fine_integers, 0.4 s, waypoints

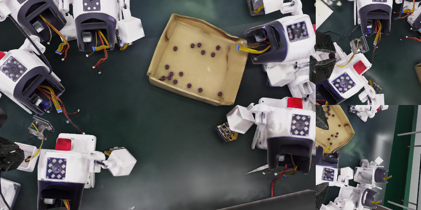R 378 -329 356, 78 22 -58, 28 -96 1, 95. L 280 340 245, 17 -21 -96, -78 -63 0, 11. Camera 169 44 996, 21 -4 -98, -16 -99 0
37764,-32894,35646,-26613,-3967,-13748,9460,28026,33965,24484,27120,-12950,3698,1098

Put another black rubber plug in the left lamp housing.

37764,-32894,35646,-26613,-3967,-13748,9460,27986,33880,23696,27116,-12895,3740,688
